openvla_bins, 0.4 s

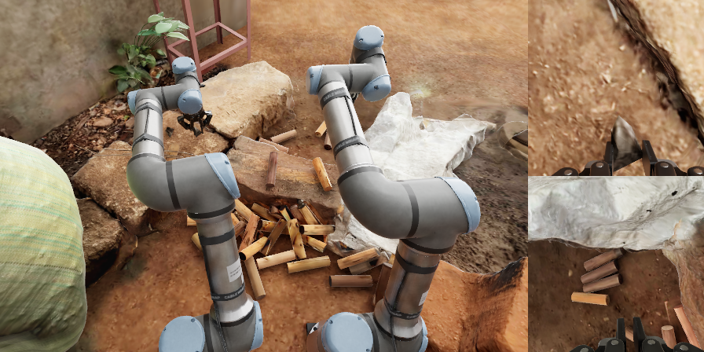R 317 -267 1115, 10 34 93, -53 81 -24, 11. L -270 -184 1256, -2 58 82, 96 -23 19, 29. Camera 1100, 3 -57 -82

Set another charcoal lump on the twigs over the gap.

128 128 128 128 128 128 30 128 124 123 128 128 128 0
